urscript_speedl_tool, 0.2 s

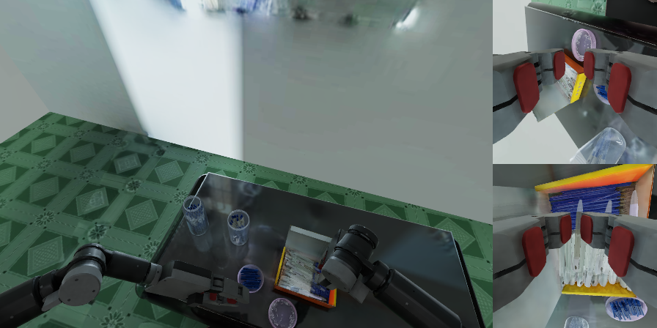R 271 878 275, 6 99 14, -47 15 -87, 21. L -9 769 170, 77 64 -4, -64 77 3, 32. Base. Camera 927, 0 74 67, 100 -1 0

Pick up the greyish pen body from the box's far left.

speedl(in_tool([0.016, 0.010, 0.004, -0.05, 0.03, 0.00]), a=5) # right
rq_move(203) # right
speedl(in_tool([0.000, 0.000, 0.000, 0.00, 0.00, 0.00]), a=5) # left
rq_move(173) # left
set_base([0.000, 0.000, 0.00])
